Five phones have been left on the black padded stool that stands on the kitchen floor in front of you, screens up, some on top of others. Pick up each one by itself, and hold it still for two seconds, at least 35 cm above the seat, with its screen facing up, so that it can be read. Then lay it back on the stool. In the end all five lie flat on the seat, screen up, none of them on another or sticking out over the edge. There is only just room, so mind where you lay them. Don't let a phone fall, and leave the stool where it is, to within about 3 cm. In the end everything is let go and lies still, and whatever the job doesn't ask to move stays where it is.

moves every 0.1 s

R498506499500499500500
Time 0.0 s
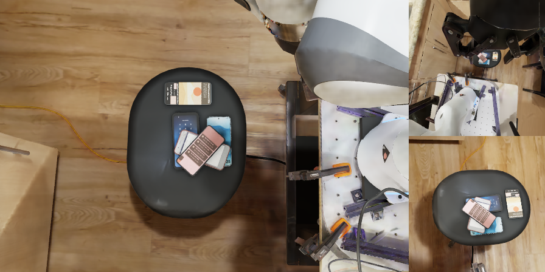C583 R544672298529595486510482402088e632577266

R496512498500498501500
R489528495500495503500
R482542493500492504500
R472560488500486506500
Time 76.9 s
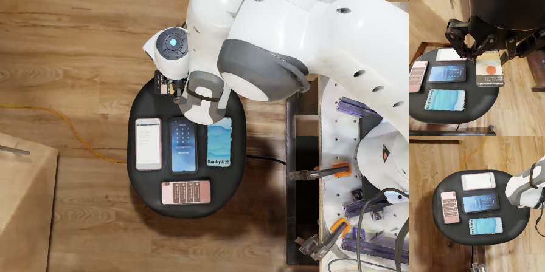C583 R486805323499600500500500400070e527640305

R516382491
R517383491
R518384491
R518385492
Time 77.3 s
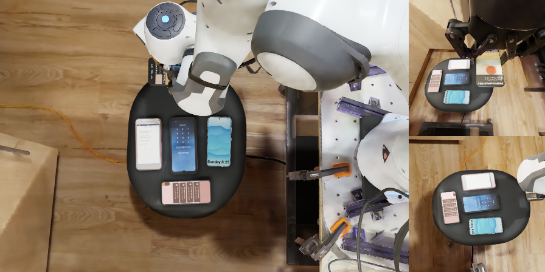C583 R485772323500600499499499400070e537611301

R517393493
R517400494
R516419494
R515435494
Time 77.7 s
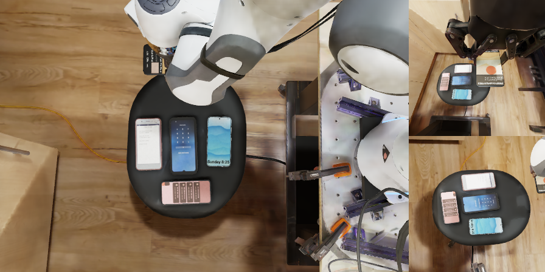C583 R486747323500600498500498400070e551592296

R514456493
R512470494
R511482495
R509488496
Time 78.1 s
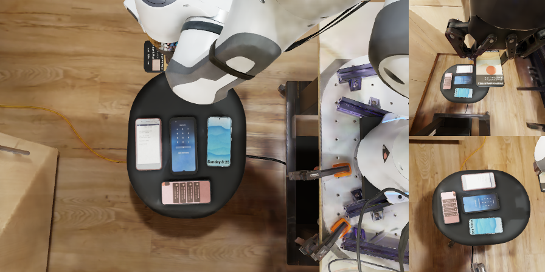C583 R488740322501600498501498400070e556587293

R507490497
R506490498
R505489498
R505490499
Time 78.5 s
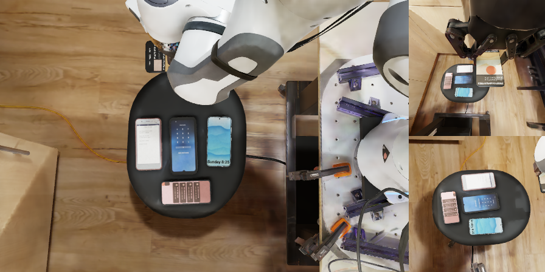C583 R489739322501600498500498400070e557586293

R504492499
R503495499
R501498499
hold
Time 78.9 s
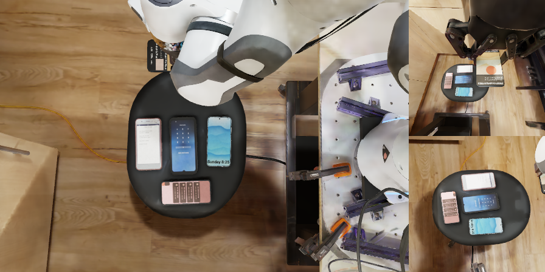C583 R490736321500600499500499400070e559584291

R499502500
R498502501
R498502501
R498502501
R498502501
R498502501
R498502501
R498502501
R498502501
R498502501
R498502501
R498501501
R498501501
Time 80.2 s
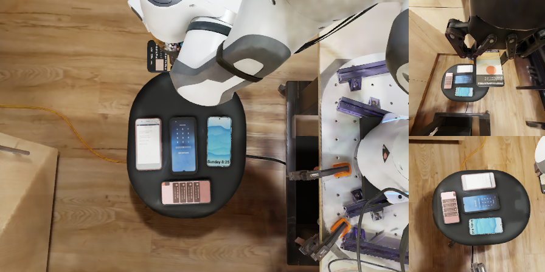C583 R490737321501600499500499400070e558584291

hold
hold
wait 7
R501506500
R501512500
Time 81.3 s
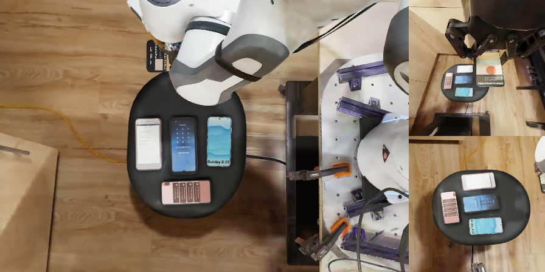C583 R489737321501600498500498400070e558585292

R500531500
R499547501501499501490
R497569502
R496586503
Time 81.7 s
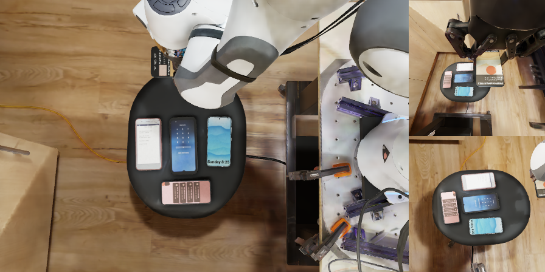C583 R490746321501600497500497400070e553589295

R494597502
R492603503
R491604504
R490604505503498501490
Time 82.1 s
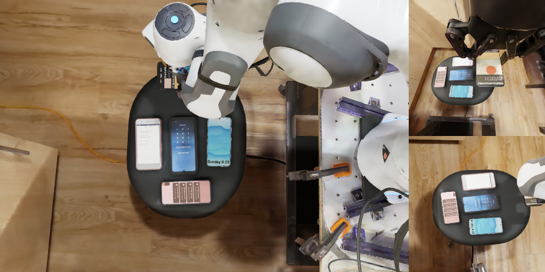C583 R491776320502600497500497400070e537612302

R491603506503498501490
R491603506503498502490
R491598507503498502490
R492594507503498502490
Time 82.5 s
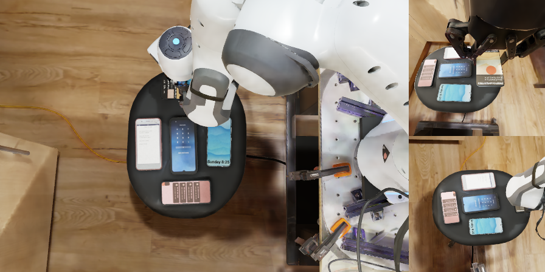C583 R491801319502600496500496400070e529634305

R492581508503498502490
R492569508504498503490
R492553507504498503490
R493542507504498503490
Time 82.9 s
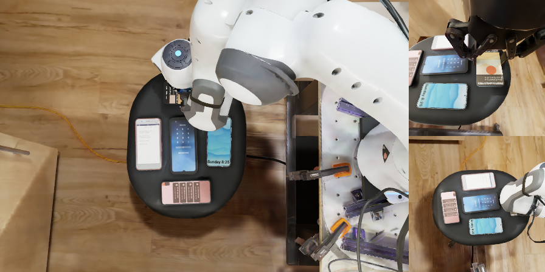C583 R490823320502600496499496400070e527656306

R494532506503498502490
R495525506503498502490
R496520505503498502490
R498517503503497501490
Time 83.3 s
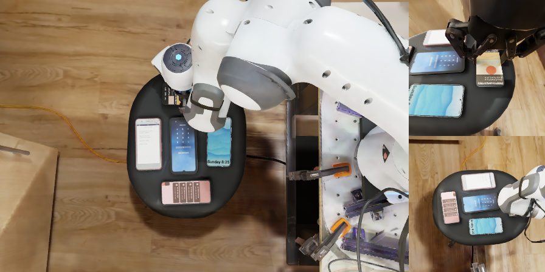C583 R489830321501600497499497400070e528663306

R500514503503497501490
R500511502503497501490
R501508502502497500490
R501506502502497500490
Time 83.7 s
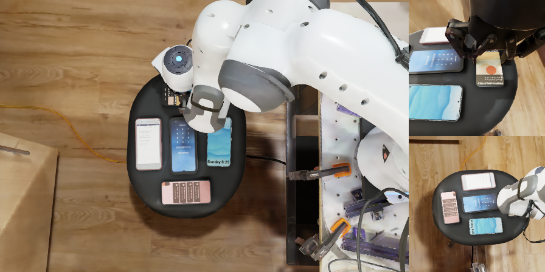C583 R488832321500600497499497400070e528666305

R501504502502497500490
R502503501502497500490
R503503501502497500490
R503503501502498500490
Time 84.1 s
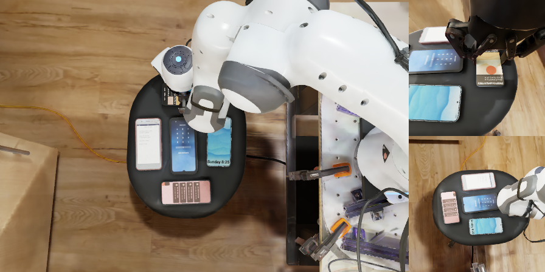C583 R488832321501600498500498400070e528666305

R503503501
R502503501
R502502501
R502502500
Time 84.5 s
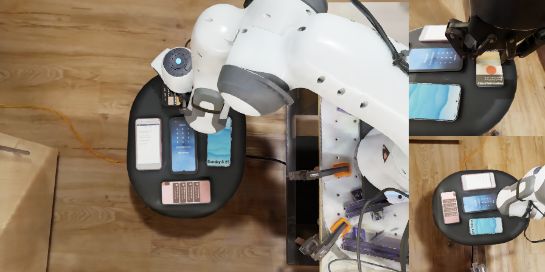C583 R488833321501600499502499400070e528667304

R502502500
R502502500
R502502500
R502502500500500500514
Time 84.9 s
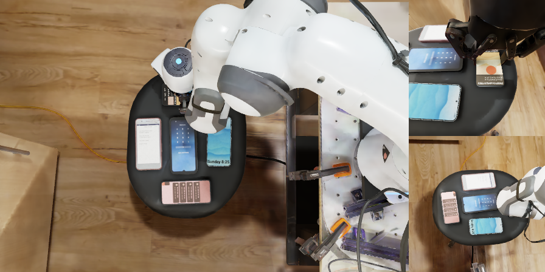C583 R488833321500600499502499400070e528667304

R502502500500500500510
R502502500500500500510
R502501500500500500505
R499494500
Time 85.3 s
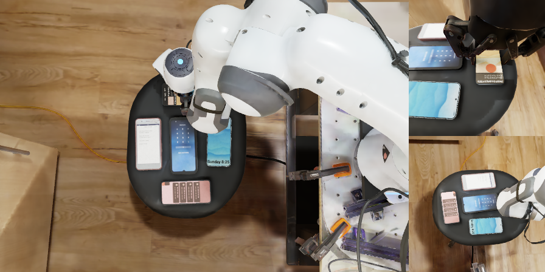C583 R489833321501600499502499400080e528667304

R498487500
R498469500
R498452499
R498428493
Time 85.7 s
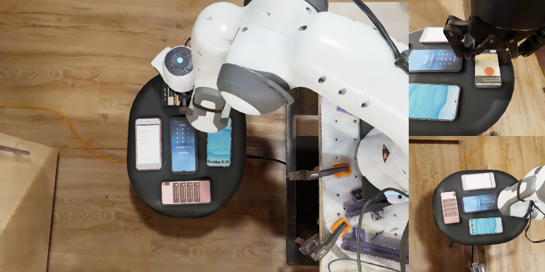C583 R487829322499600500502500400080e527663304

R499410485
R498398474
R499393464
R501393457499501497500
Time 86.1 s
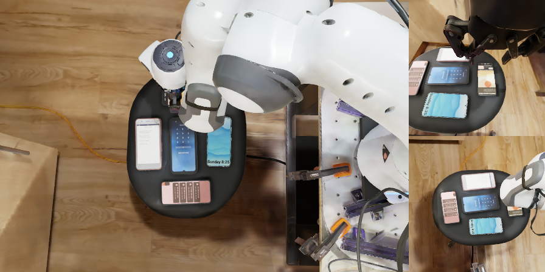C583 R481807318497600500502501400080e526642301

R504394453498501496500
R508398457498501495500
R510401462498501495500
R514417472498501495500
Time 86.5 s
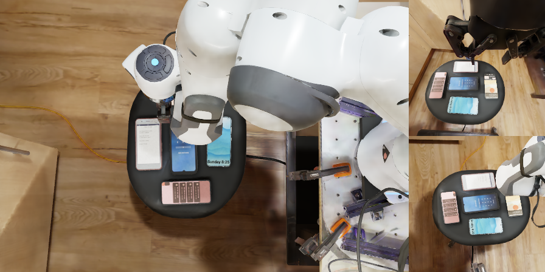C583 R477781308497600501503501400080e528619293

R517432479498501496500
R519452485497501496500
R518467488497502496500
R517479490497502497500
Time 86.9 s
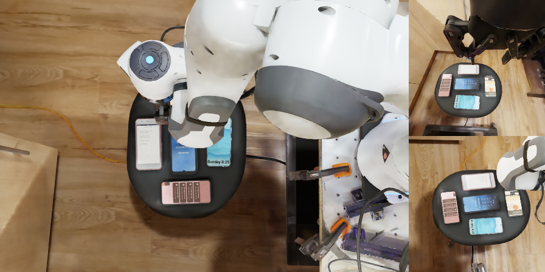C583 R478769306498600501503502400080e533608290

R514485490497501497500
R513488491497501497500
R511489491497501498500
R510488492497501498500
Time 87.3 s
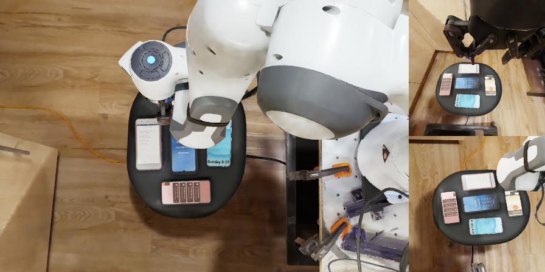C583 R479769305498600501502501400080e534607289

R510488492497501498500
R509489493498500498500
R506491496
R504494498
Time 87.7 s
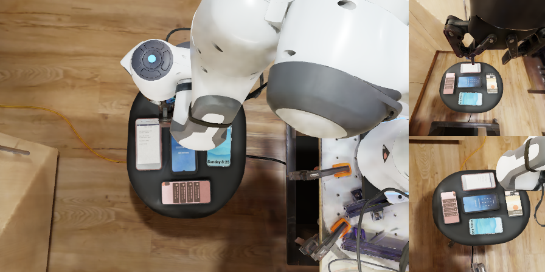C583 R481766304500600499501499400080e536604289

R502498500
hold
R499503501
R498503501
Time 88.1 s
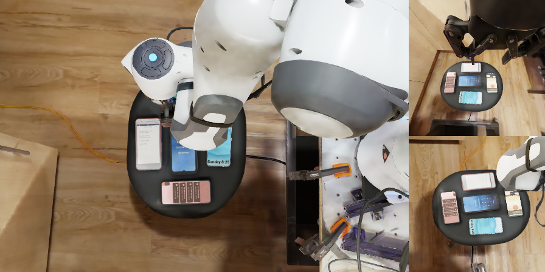C583 R482765303500600499502499400080e536603289

R498503501
R498503500
R498503500
R498503500
R498503500
R498503500
R497503501
R497502501
R497501501
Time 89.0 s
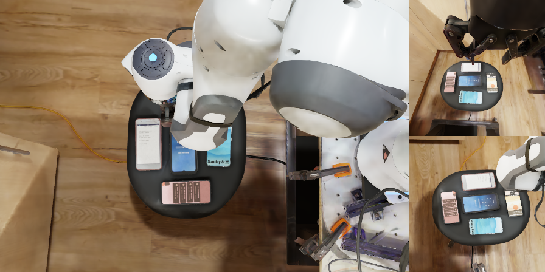C583 R482766303501600499502499400080e536603289

R497501501
R498500500
hold
hold
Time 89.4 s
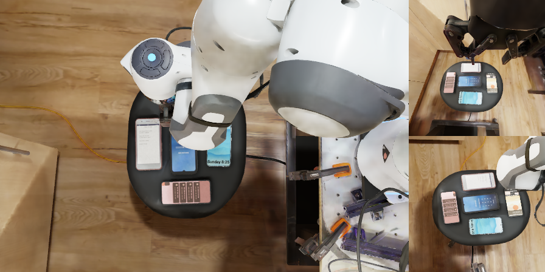C583 R481766304500600499502499400080e536604290

hold
hold
hold
hold
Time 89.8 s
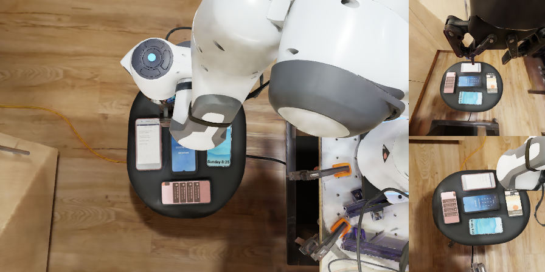C583 R481766304500600499502499400080e536604290

hold
hold
hold
hold
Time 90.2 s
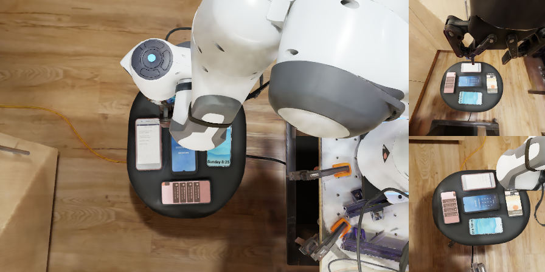C583 R481766303500600499502499400080e536604289

hold
hold
hold
hold
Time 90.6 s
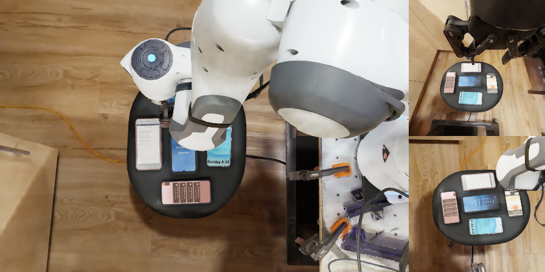C583 R481766303500600499502499400080e536604289

done
